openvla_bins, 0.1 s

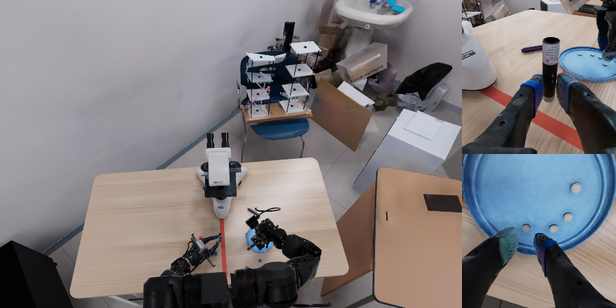R 138 398 1242, 1 55 83, 80 -51 33, 18. L -53 367 1208, 79 -51 32, 61 65 -45, 12. Camera 1285, -2 -56 -83

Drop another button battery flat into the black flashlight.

128 128 128 128 128 128 52 128 128 128 128 128 128 0
